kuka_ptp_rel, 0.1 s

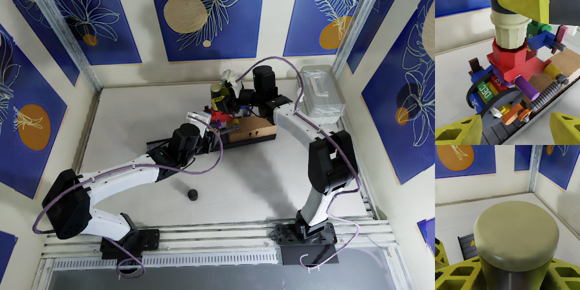R joints 22 98 77 2 -48 -17, 407 -13 289, 32 92 -24, 95 -32 4, 35. L joints -50 79 50 4 -23 -10, 321 22 223, 83 -39 -40, -42 -91 2, 51. Camera -196 -23 941, 53 1 -85, -3 -100 -3

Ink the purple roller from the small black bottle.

R: PTP_REL {A1 -0.13, A2 0.22, A3 0.05, A4 0.09, A5 -0.55, A6 -0.20}
R: GRIP(23.4)
